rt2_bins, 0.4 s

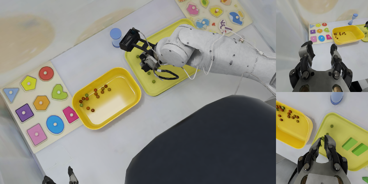R 419 -148 76, 29 31 -91, 42 -89 -17, 10. L 245 260 185, 92 -17 -34, -18 -98 0, 54. Camera 191 24 1025, 16 -10 -98, -55 -84 0

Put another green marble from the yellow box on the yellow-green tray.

0 131 99 103 126 132 133 255 128 128 128 128 128 128 139
